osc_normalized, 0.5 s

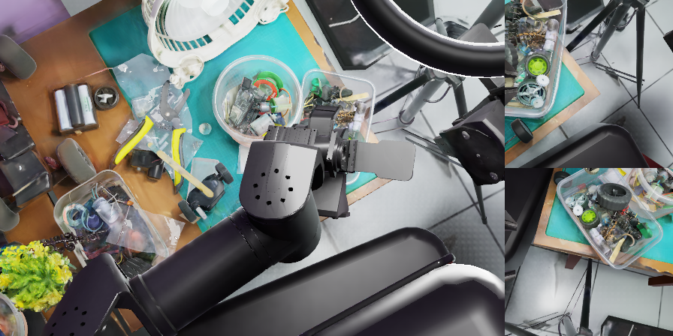R 239 -311 160, 22 27 -94, 20 -95 -22, 33. L 304 -158 118, 0 -33 -94, -79 58 -20, 7. Camera 168 58 1246, 16 -9 -98, -51 -86 0

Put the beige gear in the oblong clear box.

[0.000, 0.000, 0.000, 0.000, 0.000, 0.000, 0.36, -0.012, -0.085, -0.244, -0.003, -0.005, -0.010, 0.61]
